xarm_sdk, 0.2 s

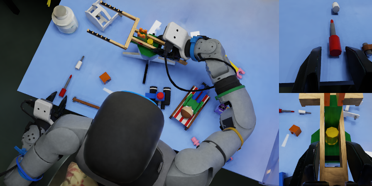R 315 42 155, 0 86 -52, 100 -1 0, 33. L 90 283 11, 94 -1 -35, -1 -100 1, 32. Camera -14 -32 1008, 20 8 -98, 36 -93 0
right.set_servo_cartesian([314.5, 42.2, 155.3, -179.9, -58.8, 89.5])
right.set_gripper_position(338)
left.set_servo_cartesian([90.4, 283.3, 11.2, 178.8, -69.8, 0.5])
left.set_gripper_position(333)

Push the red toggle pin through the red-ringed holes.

right.set_servo_cartesian([314.5, 42.0, 155.5, -179.8, -58.8, 89.5])
right.set_gripper_position(0)
left.set_servo_cartesian([91.4, 283.2, 11.5, 178.8, -69.8, 0.5])
left.set_gripper_position(0)
